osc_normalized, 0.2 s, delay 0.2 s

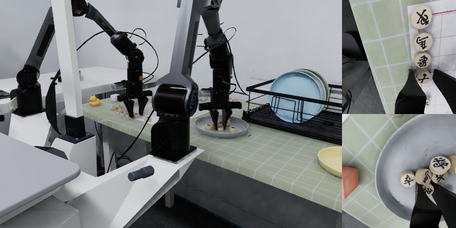R 328 -263 20, 1 0 -100, 68 -73 0, 23. L 283 73 17, 0 0 -100, 95 -30 0, 37. Camera -567 -676 372, 79 54 -30, 57 -82 0

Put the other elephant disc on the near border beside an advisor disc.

[0.001, 0.001, 0.059, -0.001, 0.002, 0.000, 0.67, 0.008, -0.009, 0.069, -0.003, -0.002, -0.001, 0.24]
